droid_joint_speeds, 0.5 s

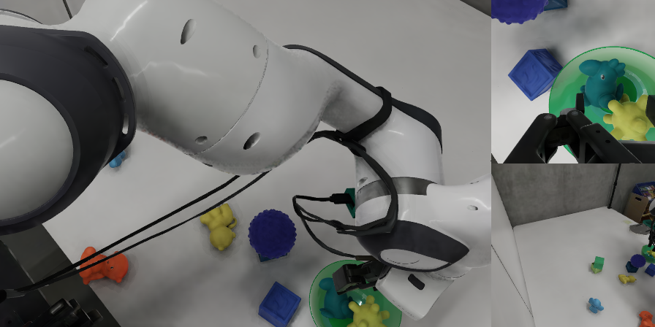R joints 10 57 -39 -93 48 117 76, 572 -213 108, -15 23 -96, 79 -55 -25, 64. Camera 283 -246 831, 38 38 -84, 71 -70 0

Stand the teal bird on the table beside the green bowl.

[-0.01, 0.08, 0.05, 0.00, 0.06, 0.08, -0.02, 0.27]
